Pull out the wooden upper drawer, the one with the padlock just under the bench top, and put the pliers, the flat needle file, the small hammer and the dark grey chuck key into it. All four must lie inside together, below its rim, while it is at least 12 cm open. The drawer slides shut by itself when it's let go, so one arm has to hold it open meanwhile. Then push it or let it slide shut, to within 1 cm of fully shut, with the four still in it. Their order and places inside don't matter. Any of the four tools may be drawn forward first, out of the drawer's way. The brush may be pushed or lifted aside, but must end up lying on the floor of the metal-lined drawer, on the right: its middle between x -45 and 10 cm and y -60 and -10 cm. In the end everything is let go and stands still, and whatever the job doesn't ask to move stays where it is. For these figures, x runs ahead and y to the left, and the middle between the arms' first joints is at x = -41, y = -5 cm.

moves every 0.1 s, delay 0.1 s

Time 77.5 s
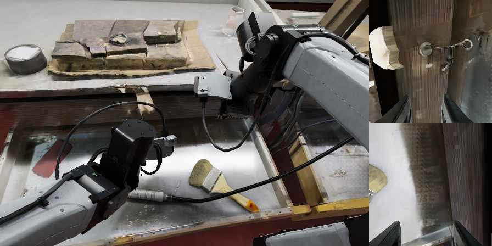C554 R535599332480594528499472596047 L480613323491548588509588453028

hold
hold
hold
hold
hold
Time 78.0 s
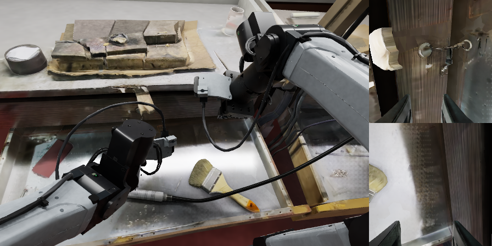C554 R535599332480594528499472596047 L480613323492548588509588453028

hold
hold
hold
hold
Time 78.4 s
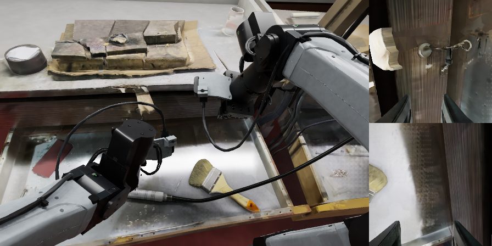C554 R535599332480594528499472596047 L480613323492548587509588453028

hold
hold
hold
hold
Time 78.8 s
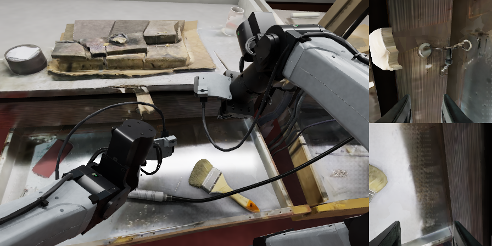C554 R535599332480594528499472596047 L480613323492548587509588453028

done
